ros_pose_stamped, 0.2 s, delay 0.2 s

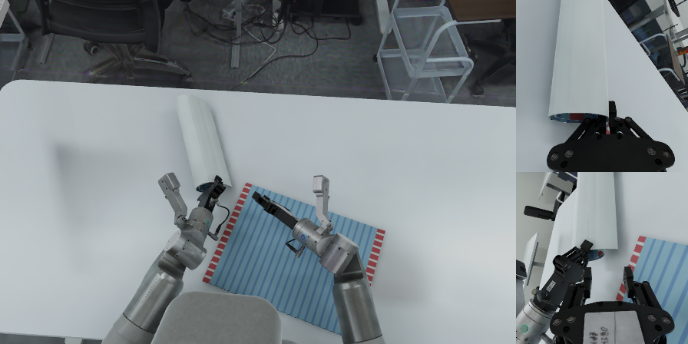R 474 -37 92, 65 70 -31, 19 -54 -82, 38. L 532 89 65, 91 -14 -38, 21 -64 74, 3. Camera -34 -47 1176, 48 2 -88, 6 -100 1
right_pose: {position: {x: 0.4739, y: -0.0372, z: 0.0916}, orientation: {x: -0.803, y: 0.090, z: -0.351, w: 0.473}}
right_gripper: {position: 0.0380}
left_pose: {position: {x: 0.5319, y: 0.0895, z: 0.0654}, orientation: {x: 0.770, y: 0.316, z: 0.476, w: 0.285}}
left_gripper: {position: 0.0031}

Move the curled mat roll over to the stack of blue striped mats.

right_pose: {position: {x: 0.4687, y: -0.0164, z: 0.0844}, orientation: {x: -0.795, y: 0.106, z: -0.343, w: 0.488}}
right_gripper: {position: 0.0371}
left_pose: {position: {x: 0.5354, y: 0.0808, z: 0.0563}, orientation: {x: 0.770, y: 0.315, z: 0.476, w: 0.286}}
left_gripper: {position: 0.0000}
